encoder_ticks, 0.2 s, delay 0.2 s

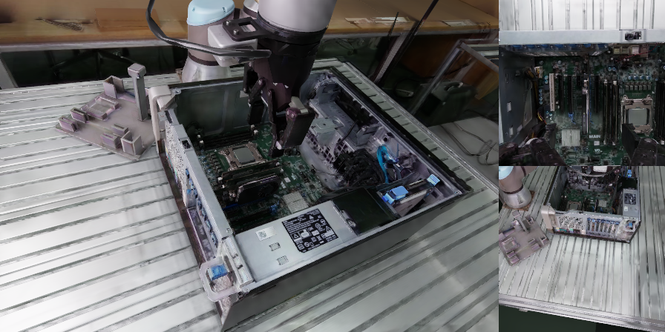R joints 63 -94 109 -104 -88 -118, 462 -77 216, 0 4 -100, -100 -1 0, 70. Camera 717 -271 494, -55 39 -74, 42 90 16
2760,975,3292,860,1045,711,70

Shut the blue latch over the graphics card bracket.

2800,968,3301,847,1022,751,70
